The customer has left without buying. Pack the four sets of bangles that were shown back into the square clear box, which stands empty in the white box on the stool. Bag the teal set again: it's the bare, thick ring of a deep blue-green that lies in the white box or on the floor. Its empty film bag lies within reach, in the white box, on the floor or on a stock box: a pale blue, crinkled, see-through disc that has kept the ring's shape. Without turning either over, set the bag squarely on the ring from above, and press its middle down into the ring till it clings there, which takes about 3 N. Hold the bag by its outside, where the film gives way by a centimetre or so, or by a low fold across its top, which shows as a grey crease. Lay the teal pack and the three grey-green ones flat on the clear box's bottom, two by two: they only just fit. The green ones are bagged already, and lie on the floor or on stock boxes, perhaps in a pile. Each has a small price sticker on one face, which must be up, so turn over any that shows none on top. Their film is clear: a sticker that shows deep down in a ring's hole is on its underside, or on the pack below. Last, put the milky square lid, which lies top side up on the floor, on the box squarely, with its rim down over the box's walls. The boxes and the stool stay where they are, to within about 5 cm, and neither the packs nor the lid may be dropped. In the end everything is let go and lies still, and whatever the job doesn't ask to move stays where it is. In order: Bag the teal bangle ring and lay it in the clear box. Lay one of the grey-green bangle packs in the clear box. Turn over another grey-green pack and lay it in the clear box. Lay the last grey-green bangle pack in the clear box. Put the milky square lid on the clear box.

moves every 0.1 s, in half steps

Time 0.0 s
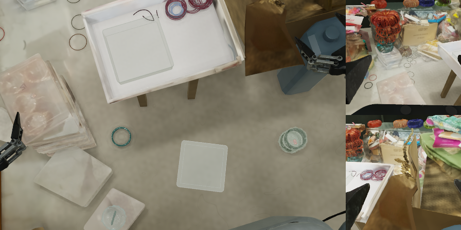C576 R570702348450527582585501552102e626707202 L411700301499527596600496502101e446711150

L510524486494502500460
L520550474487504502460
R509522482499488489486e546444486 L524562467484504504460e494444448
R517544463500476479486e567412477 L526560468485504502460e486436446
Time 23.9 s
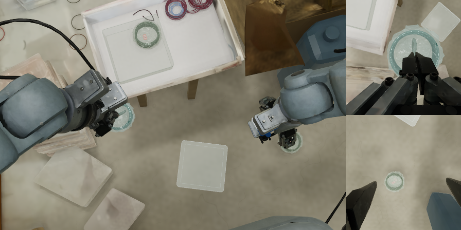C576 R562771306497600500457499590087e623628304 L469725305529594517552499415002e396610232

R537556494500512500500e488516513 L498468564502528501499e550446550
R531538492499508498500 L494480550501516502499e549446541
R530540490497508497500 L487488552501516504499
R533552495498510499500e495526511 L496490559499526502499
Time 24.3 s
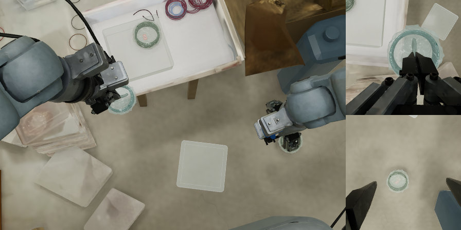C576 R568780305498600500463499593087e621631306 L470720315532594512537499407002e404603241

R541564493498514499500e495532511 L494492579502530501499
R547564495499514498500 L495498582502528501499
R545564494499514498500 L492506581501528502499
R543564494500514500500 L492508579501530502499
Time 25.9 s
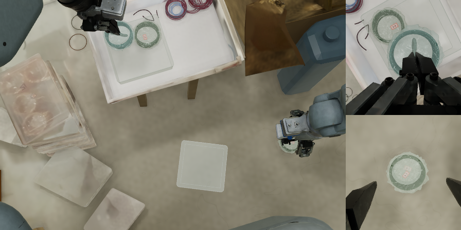C576 R588812306498600501486499599087e620651309 L468725352534594494482500402002e424619275

R513514498498504499500 L494508515499506502499e504526514
R511514499 L493508517501506502499e503526511
R511514499 L498506514500506500499
R505508497 L495504509
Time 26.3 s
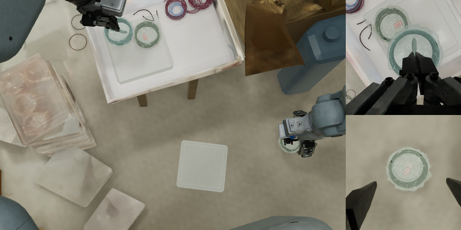C576 R590814306498600500488499599087e620652309 L468726355533594493478500402002e426623278

R501504498 L495504505
L496502501
L496504499
L496504499
L498502499
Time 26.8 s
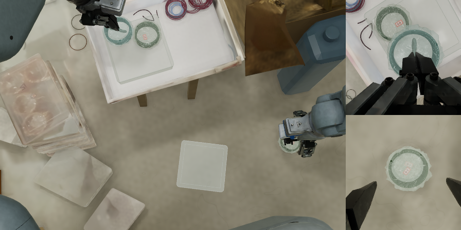C576 R590814306498600500488499599087e620653309 L467727355533594493478500402002e426624278

hold
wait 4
R498514499 L499530502
R496528499 L499560504
R499536498 L500564500
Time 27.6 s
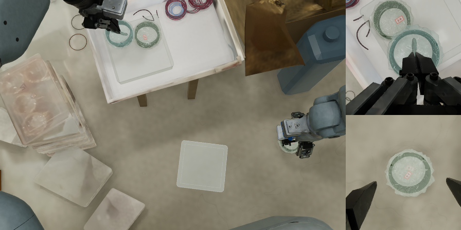C576 R589818306498600500487500599087e618656310 L467734356533594492477500403002e427627279

R501538498 L498548499
R502534501 L499534504
R502528501 L499532502e493530502
R501518502 L498532499e491532502
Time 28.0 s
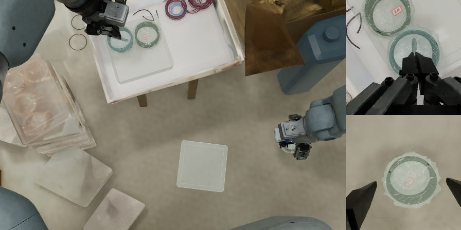C576 R589824306498600500487500599087e616661311 L467740356532595492477500403002e427632281

R502512501 L504528499
R501506502501502498462e505508495 L502520501
R499502502501502498462e508506494 L499514502
R500500500502502501472 L499506502500500500514
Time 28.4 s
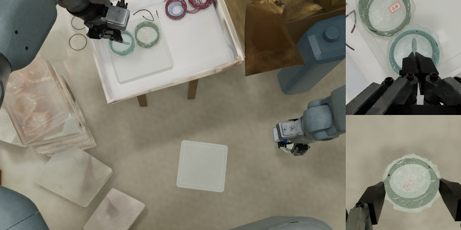C576 R589825306498600500488500599062e616663310 L467745356533594492477500403003e426636281

R504500499500502500489 L499502502500500500513
R504500499500500500488 L500502500500500500509
R504500499500500500488
L501504498
